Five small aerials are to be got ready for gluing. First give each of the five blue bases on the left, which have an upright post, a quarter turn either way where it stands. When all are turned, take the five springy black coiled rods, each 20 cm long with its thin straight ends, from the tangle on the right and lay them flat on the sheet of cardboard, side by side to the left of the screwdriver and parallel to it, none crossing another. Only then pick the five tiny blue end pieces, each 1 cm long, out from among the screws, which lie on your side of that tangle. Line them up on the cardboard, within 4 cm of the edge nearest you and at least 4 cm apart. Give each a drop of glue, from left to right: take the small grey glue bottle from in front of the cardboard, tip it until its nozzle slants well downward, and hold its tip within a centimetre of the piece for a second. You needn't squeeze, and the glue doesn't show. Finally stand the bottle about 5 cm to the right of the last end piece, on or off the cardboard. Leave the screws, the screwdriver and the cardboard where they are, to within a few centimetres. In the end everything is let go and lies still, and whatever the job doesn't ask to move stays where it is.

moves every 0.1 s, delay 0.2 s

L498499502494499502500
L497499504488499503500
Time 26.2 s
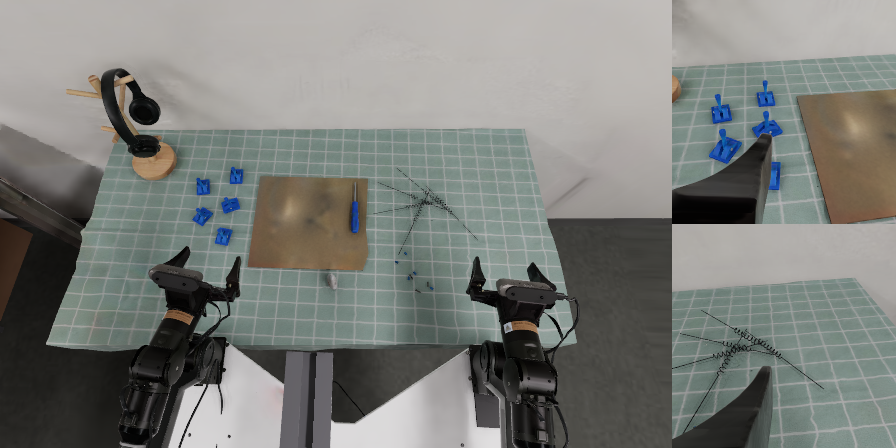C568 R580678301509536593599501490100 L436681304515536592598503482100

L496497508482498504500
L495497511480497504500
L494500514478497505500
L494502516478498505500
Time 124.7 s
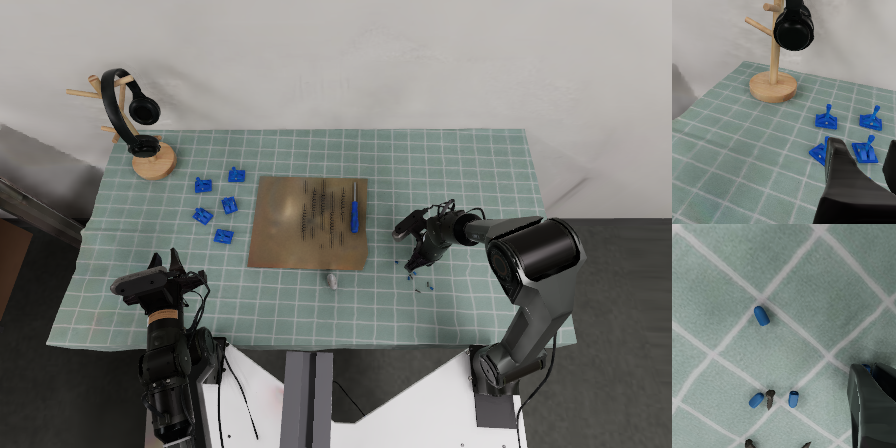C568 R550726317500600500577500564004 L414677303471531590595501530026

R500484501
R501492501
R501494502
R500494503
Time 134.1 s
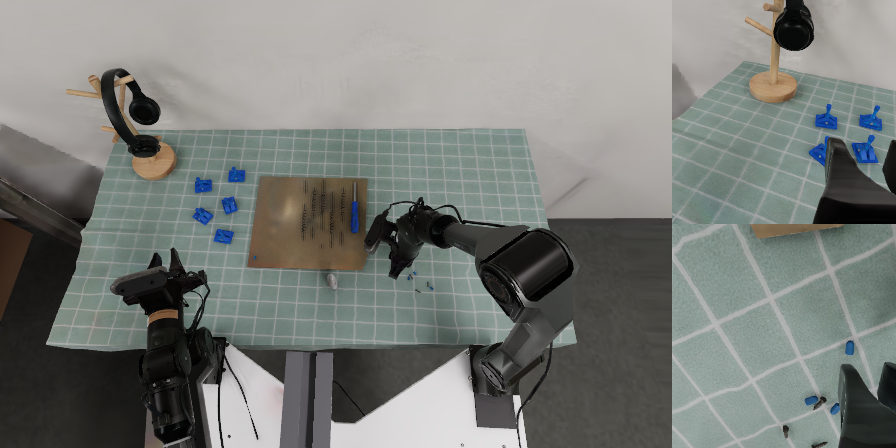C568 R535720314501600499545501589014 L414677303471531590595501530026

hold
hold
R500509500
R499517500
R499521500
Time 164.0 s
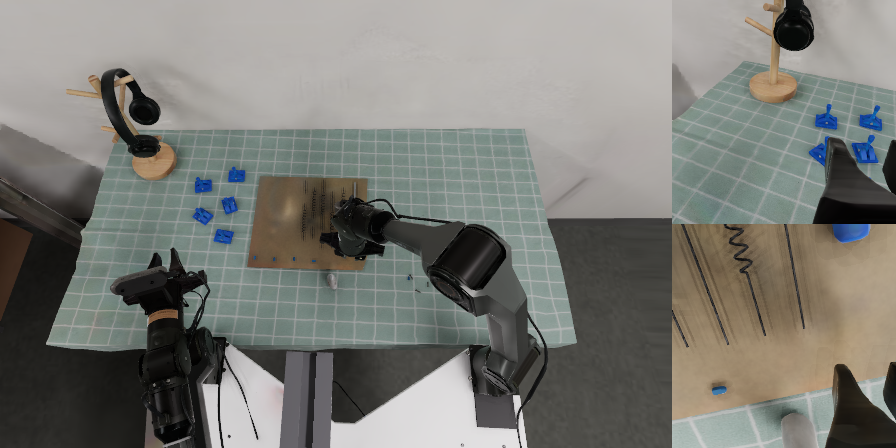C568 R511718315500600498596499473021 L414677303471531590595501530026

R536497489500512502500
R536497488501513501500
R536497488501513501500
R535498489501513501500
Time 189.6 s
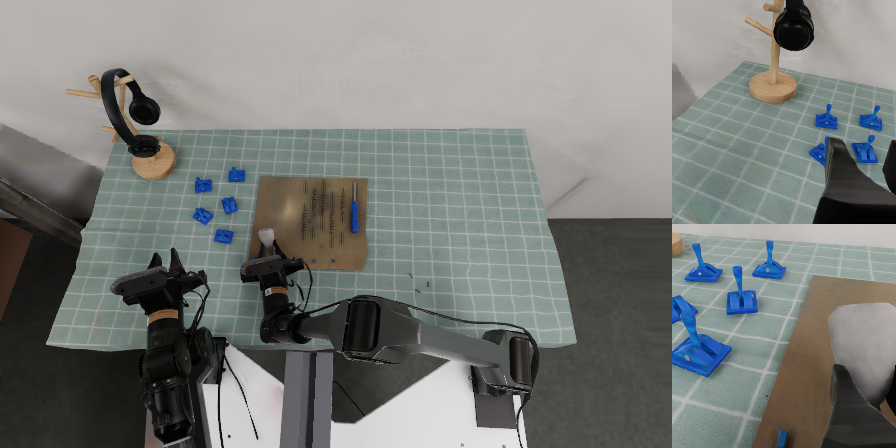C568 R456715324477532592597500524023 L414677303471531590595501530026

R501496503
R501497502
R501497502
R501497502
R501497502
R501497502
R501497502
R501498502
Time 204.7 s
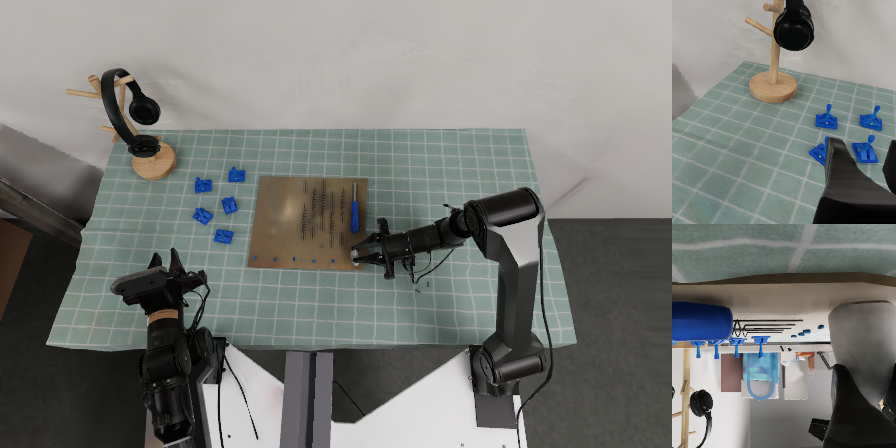C568 R507717315409542493508500400022 L414677303471531590595501530026

R497499495499499503490
R497499495
R497499495499499502540
R498499495499499502540
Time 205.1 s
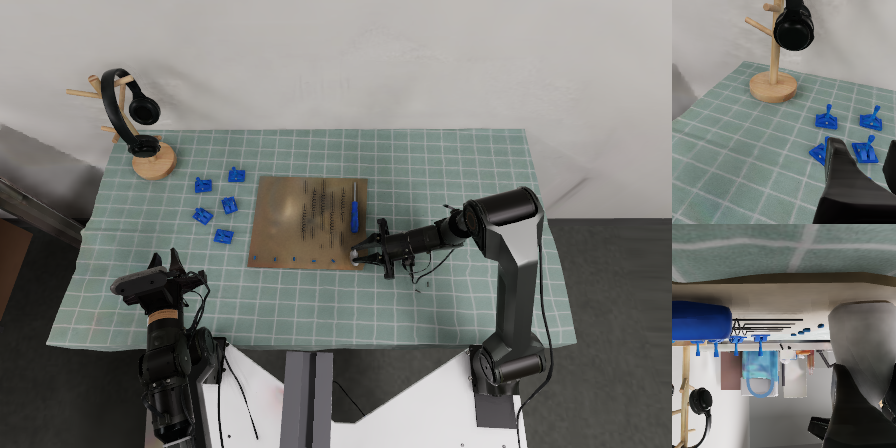C568 R507717315409541493508500400022 L414677303471531590595501530026

R498497496499499501531
R498494498500500502512
R506487499500500497500
R514481501501500492500
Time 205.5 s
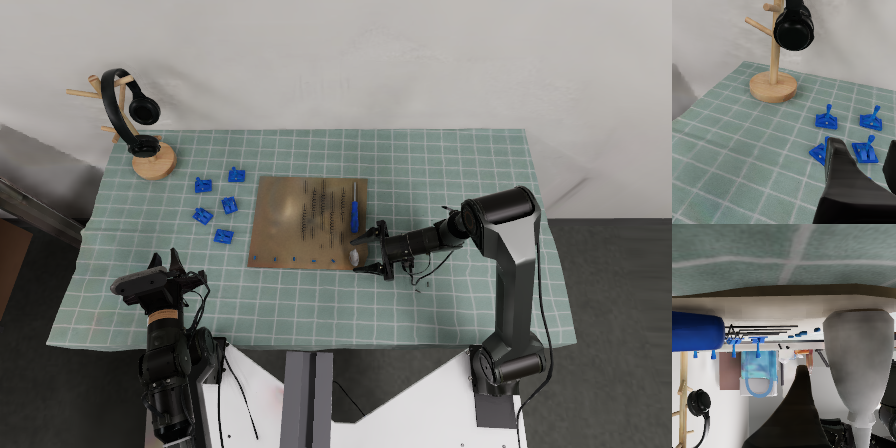C568 R507718314409541492508499400063 L414677303471531590595501530026

R522476504502501486500
R528476504502501482500
R528474504501501487536
R526471504500501492536
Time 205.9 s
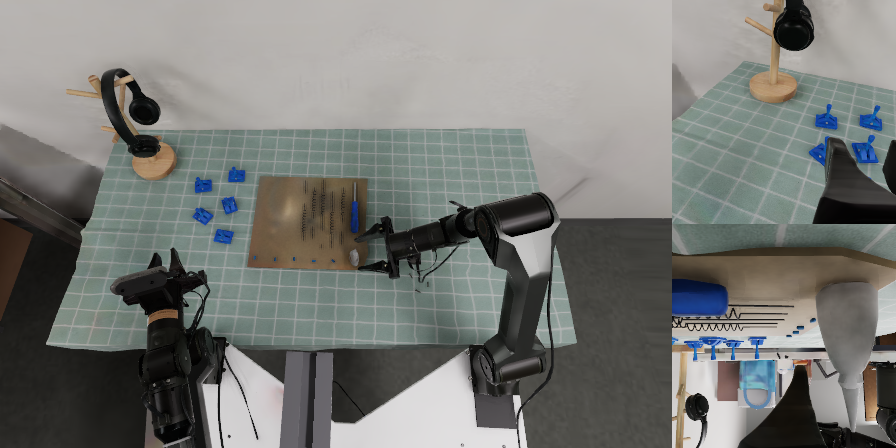C568 R512711314414551493509501400063 L414677303471531590595501530026

R522472503499501497521
R518472503
R510479501
R505485501
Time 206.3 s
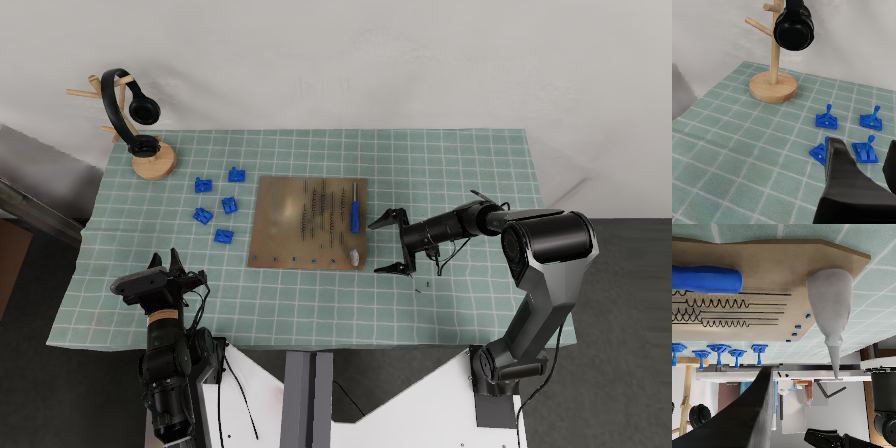C568 R520704315418557493508499400099 L414677303471531590595501530026

R501491502
R501492503
R501492503
R500492503
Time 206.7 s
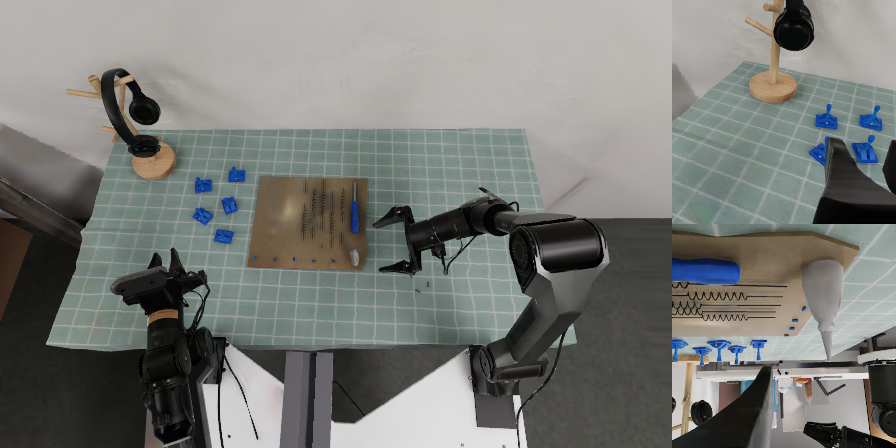C568 R521702315418557492509499400099 L414677303471531590595501530026

R500494502
R500496501
hold
hold
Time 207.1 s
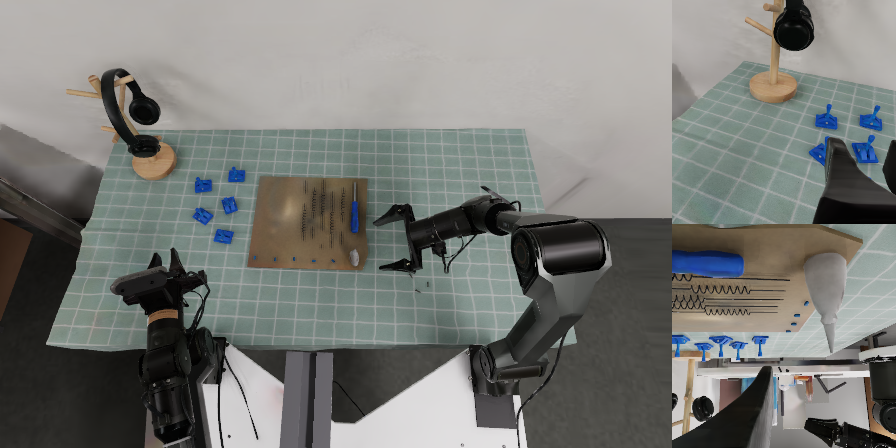C568 R521700315418556493508499400099 L414677303471531590595501530026

hold
hold
hold
hold
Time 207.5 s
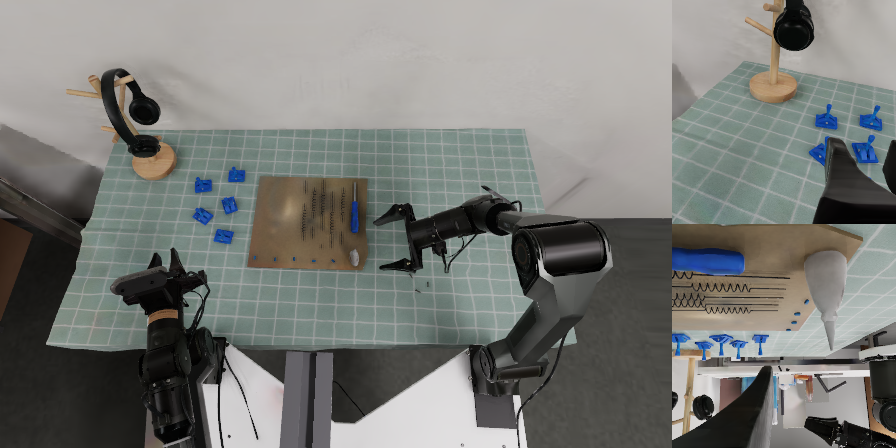C568 R521700315418556493508499400099 L414677303471531590595501530026

hold
hold
hold
hold
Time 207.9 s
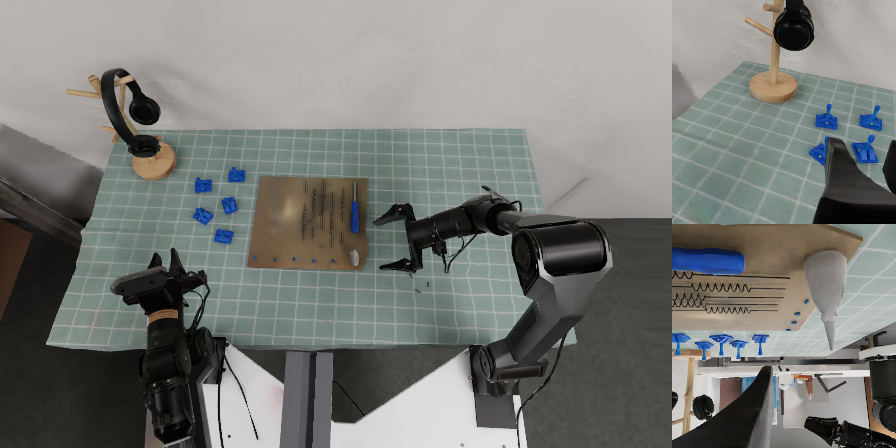C568 R521700315418556493508499400099 L414677303471531590595501530026

hold
hold
hold
hold
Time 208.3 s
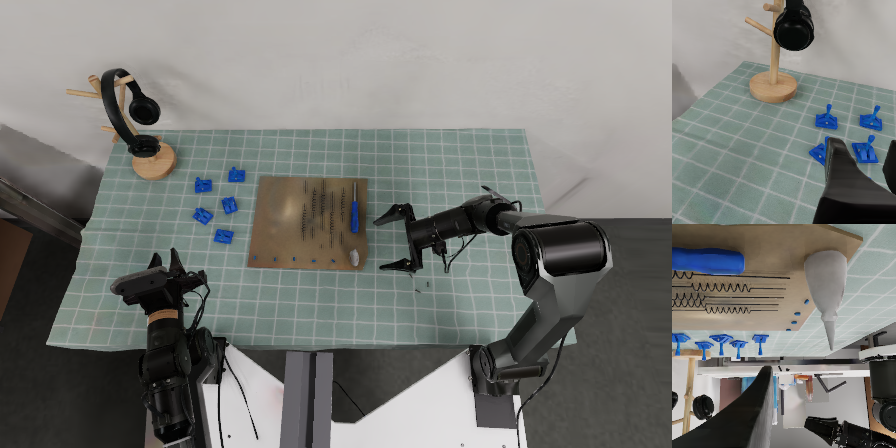C568 R521700315418556493508499400099 L414677303471531590595501530026

done
